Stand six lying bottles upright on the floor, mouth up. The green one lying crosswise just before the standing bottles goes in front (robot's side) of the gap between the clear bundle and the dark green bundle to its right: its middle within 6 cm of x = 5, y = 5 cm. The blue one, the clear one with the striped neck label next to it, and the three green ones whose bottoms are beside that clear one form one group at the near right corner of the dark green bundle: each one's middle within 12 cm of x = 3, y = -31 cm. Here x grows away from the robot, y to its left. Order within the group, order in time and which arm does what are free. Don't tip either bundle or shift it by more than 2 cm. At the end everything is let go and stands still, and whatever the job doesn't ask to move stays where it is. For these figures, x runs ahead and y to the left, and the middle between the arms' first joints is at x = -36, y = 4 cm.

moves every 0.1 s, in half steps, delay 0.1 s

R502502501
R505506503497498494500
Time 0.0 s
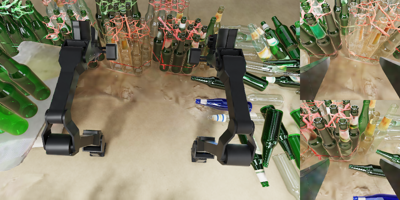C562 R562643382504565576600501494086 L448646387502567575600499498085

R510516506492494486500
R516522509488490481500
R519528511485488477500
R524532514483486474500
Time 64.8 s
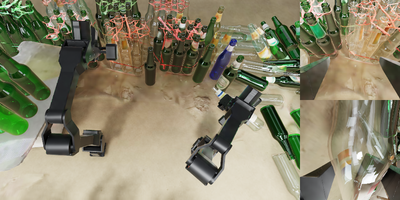C562 R607689337552577537563436544058 L448646387502567574600500498085

R484478504532528498490
R484478504530528497490
R484478504530528497490
R481480505530528497490
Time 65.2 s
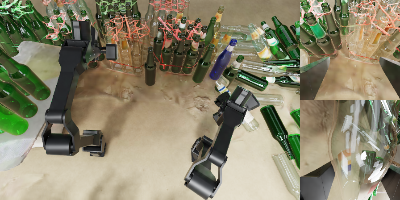C562 R603685338561568541567428517058 L448646387502567574600500498085

R489486503519518500490
R496494502507504500490
R503494499
R502496501
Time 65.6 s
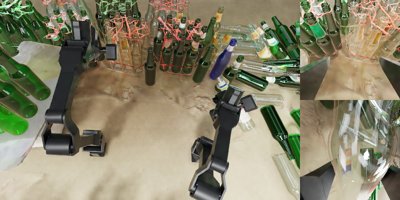C562 R601683338564564542568427507058 L448646387502567574600500498085

hold
R500496500
hold
hold
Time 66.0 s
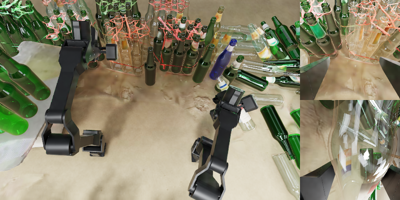C562 R602683338565564542568427507058 L448646387502567574600500498085

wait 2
R498500508503500502490
R491502527516498509490
R480500553532496517490
R465500575545490526490
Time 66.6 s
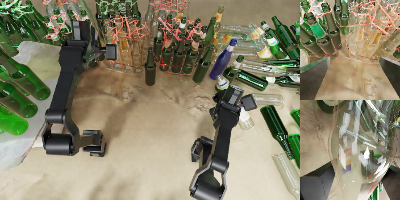C562 R600683343561562549572430500058 L448646387502567574600500498085

R452498585553488536490
R442492591556484542490
R428486590557480550490
R422482582553476552490
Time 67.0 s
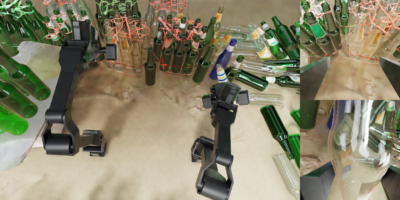C562 R589681361539553576589456485058 L448646387502567574600500498085

R419478571547476553490
R421478556539474548490
R428480539529476541490
R444486525520480533490
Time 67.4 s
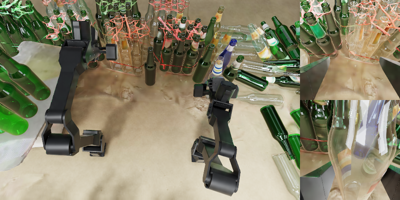C562 R574676372509537592599492493058 L448646387502567574600500498085

R466490515511488520490
R488496505504494509490
R495498501
hold
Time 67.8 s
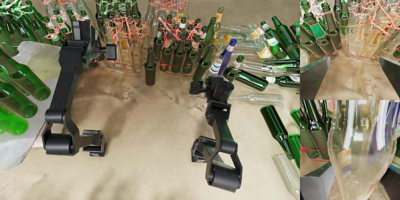C562 R570675374502533594600502497058 L448646387502567574600500498085

hold
hold
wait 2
R499506509
R500514516
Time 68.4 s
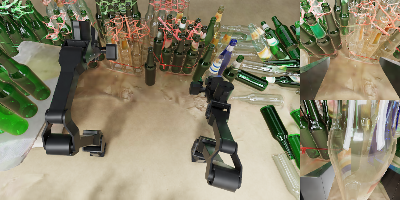C562 R569676374501533594600502498058 L448646387502567574600500498085

R499514521
R500516519
R502518517
R500522516
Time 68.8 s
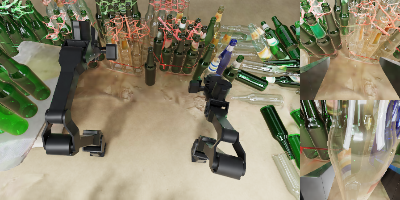C562 R569679378501533594600501498058 L448646387502567574600500498085

R502520513
R502520508
R500514504
R499514502
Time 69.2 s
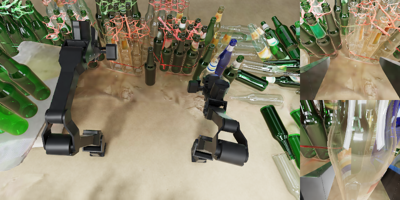C562 R569683380501533594600501499058 L448646387502567574600500498085

R501514503
R500520500
R500512500500500500528
R501504498500500500528
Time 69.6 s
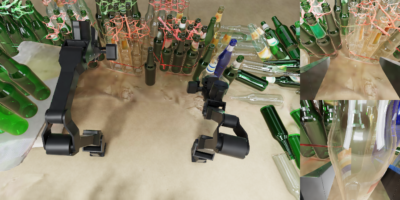C562 R569684381501532595600501499061 L448646387502567574600500498085

R499504497498500499524
hold
R500498488
R499492478
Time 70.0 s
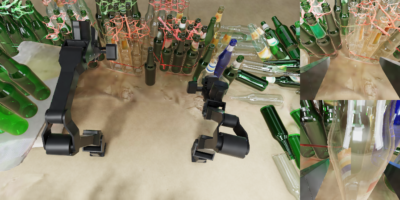C562 R569683380501531595600501499086 L448646387502567574600500498085

R500494472492506509500
R498496471487510518500
R500496472483512525500
R502494473482514527500
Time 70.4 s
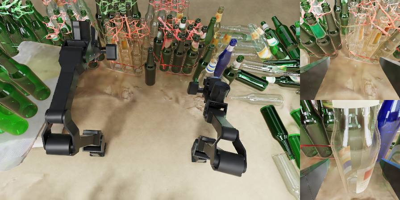C562 R569681375503538592599510493086 L448646387502567574600500498085

R502492473481516528500
R502492473481516528500
R502490473481516528500
R504490474481516528500
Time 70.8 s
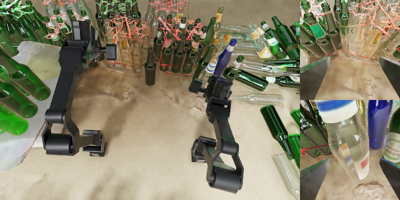C562 R570679371504550587594527480086 L448646387502567574600500498085

R504490474478516529500
R501490475478516529500
R501490475480516530500
R504490474480516530500
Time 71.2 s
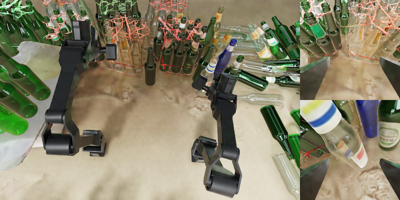C562 R571676366503562578584541465086 L448646387502567574600500498085

R503490476480516530500
R501490475480516530500
R503488476480516530500
R501490475477516531500
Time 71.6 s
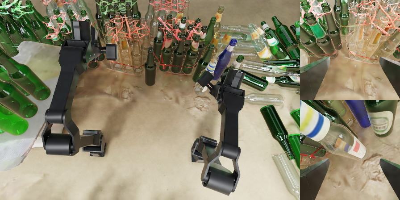C562 R572673362498571571572550452086 L448646387502567574600500498085

R503488476480516530500
R502486478480516530500
R501492487487510518500
R499500495494502506500
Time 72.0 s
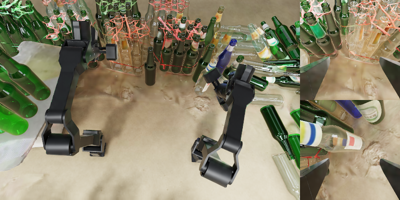C562 R573669358490579561555555437086 L448646387502567574600500498085

R501504498
R501506498
R499504497
R498506496
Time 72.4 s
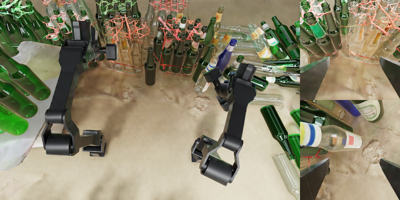C562 R573670358490579561555555437086 L448646387502567574600500498085

R498502499
hold
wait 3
R509500501499506502500
R527500505495518509500
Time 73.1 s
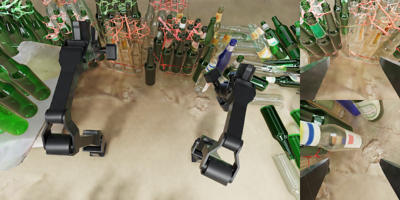C562 R573670358490579560555555437086 L448646387502567574600500498085

R557498510490536517500
R588496512486552524500
R614500507483568532500
R636506497483580536500
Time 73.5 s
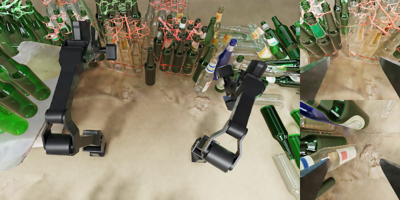C562 R586670360496583556528555421086 L448646387502567574600500498085

R654516484483588541500
R666526466484594544500
R669534446485598545500
R665544425488600544500
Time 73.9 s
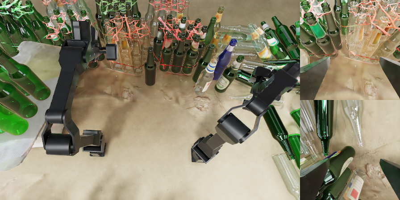C562 R622675354503590544452540422086 L448646387502567574600500498085

R653552409489596542500
R635554401493588540500
R613554399494578534500
R586548409495564527500
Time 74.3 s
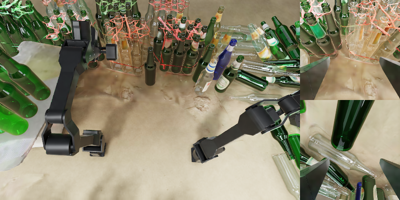C562 R648685336504593536411519460086 L448646387502567574600500498085

R560536429498548520500
R535522456499530513500
R515508483500512504500
hold
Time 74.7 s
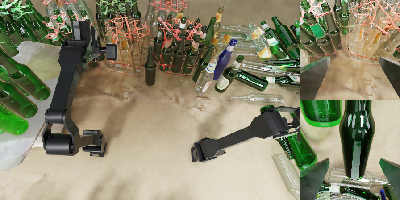C562 R659692323501594533401506488086 L448646387502567574600500498085

hold
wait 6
R496510500501498503500
R491518504
R492526502
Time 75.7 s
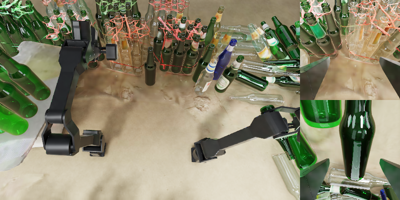C562 R658694324501594533401505487086 L448646387502567574600500498085

R497526501
R500526500
R499528502
R500528500
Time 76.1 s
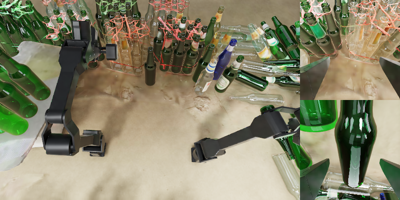C562 R658699324501594533401505487086 L448646387502567574600500498085

R500528500
R500528500
R500528500
R500522500
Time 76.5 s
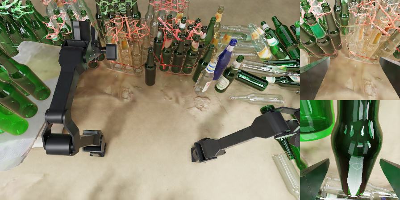C562 R658704324501594533401505487086 L448646387502567574600500498085

R500520500
R500516500
R500514500
R498508499501500503482
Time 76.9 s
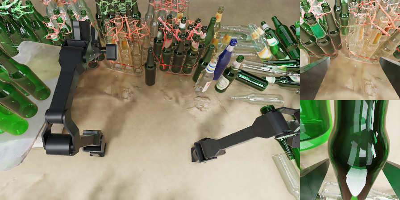C562 R658707324501594533401505487086 L448646387502567574600500498085

R500504500502500501482
R498502499502500501463
R497504501501500503472
R498502499499500502475
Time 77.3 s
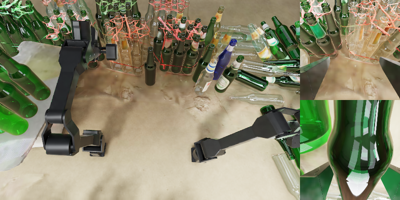C562 R658708324500594534401505487062 L448646387502567574600500498085

R500500500500500500476
R498490499500498500476
R494482499498496499476
R497474498497488489490
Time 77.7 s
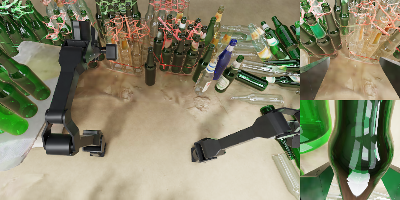C562 R657707324499594533401504486062 L448646387502567574600500498085

R497472498495478481490
R498472496495474476490
R496474495496472475490
R494474494495472474490
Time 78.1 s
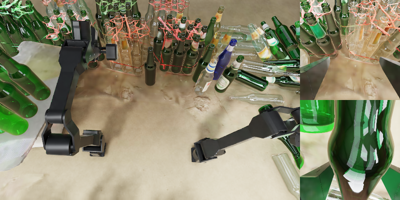C562 R656701323507595531406517469062 L448646387502567574600500498085

R494474494495472474490
R495474492494472475490
R492476493494470475490
R491478492494470475490
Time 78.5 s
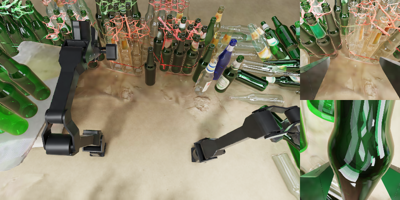C562 R654697322516594530419530450062 L448646387502567574600500498085

R491476492495472474490
R489476491495472474490
R489476491494472475490
R488478488494472475490
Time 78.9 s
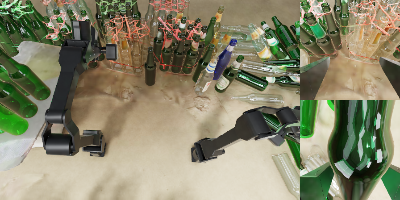C562 R652693321525592531434539436062 L448646387502567574600500498085

R488478488494474475490
R495486492497484485490
R501492498500494496490
R503496502
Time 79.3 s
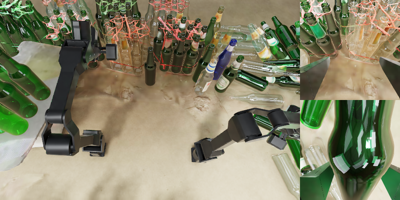C562 R649690319531589533449545426062 L448646387502567574600500498085

hold
R502496501
R503496499
R503496502
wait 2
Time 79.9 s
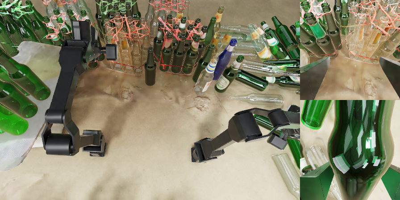C562 R650689319531589533449545427062 L448646387502567574600500498085

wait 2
R497498505500494496490
R485494526498482487490
R470486552497464473490
R451478576497446461490
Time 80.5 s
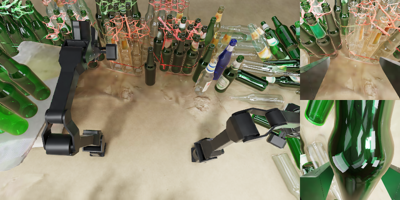C562 R648688323534587535458547423062 L448646387502567574600500498085

R431474589498432452490
R413474597499424443490
R397474597499418434490
R385476588502418429490
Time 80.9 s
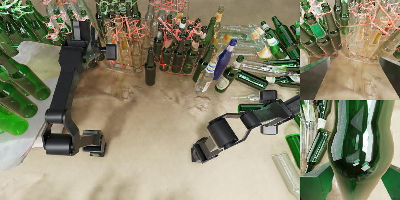C562 R629682343541572556525550417062 L448646387502567574600500498085

R376480576506420427490
R373486562509424426490
R378490546509430429490
R389492530511440437490
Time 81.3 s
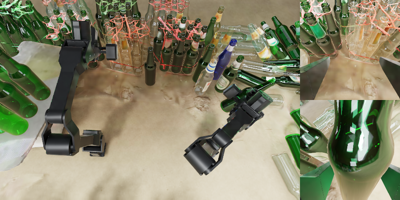C562 R603679356534548581583526450062 L448646387502567574600500498085

R407494520513452447490
R431500511510466459490
R459500506508480475490
R485500503503494490490
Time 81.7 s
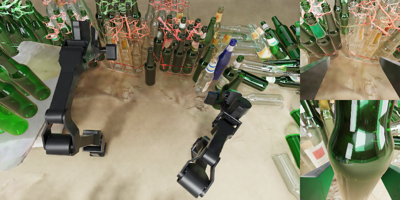C562 R589679358523533591597502475062 L448646387502567574600500498085

hold
hold
hold
hold
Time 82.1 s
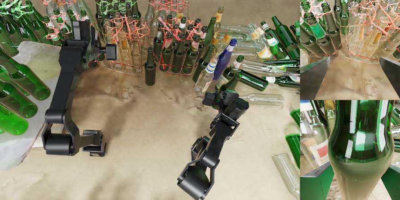C562 R588679358523533592597502475062 L448646387502567574600500498085

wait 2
R504502509
R508506518
R509506524
R509508524
